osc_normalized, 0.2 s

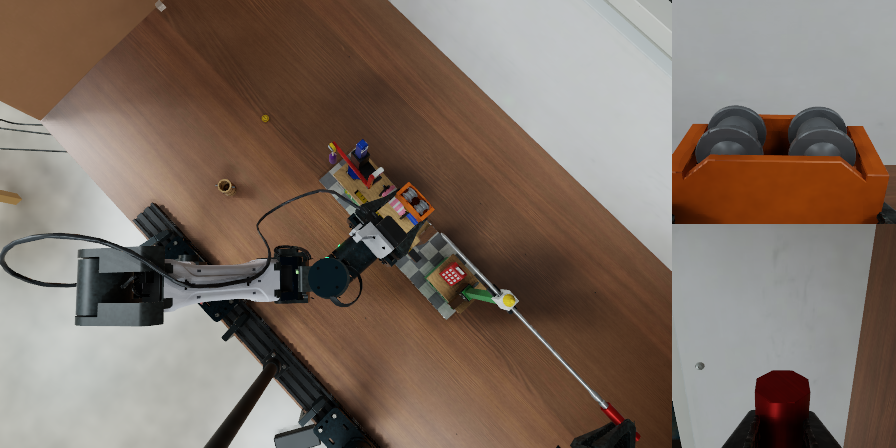R 377 -414 276, 96 -2 -27, -27 0 -96, 16. L 384 46 258, 100 -3 0, -3 -100 1, 61. Camera 236 56 911, 7 8 -99, 72 -69 -1

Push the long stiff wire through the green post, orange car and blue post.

[0.000, 0.057, 0.003, -0.011, 0.000, 0.005, 1.00, 0.000, 0.000, 0.000, 0.000, 0.000, 0.000, 0.56]
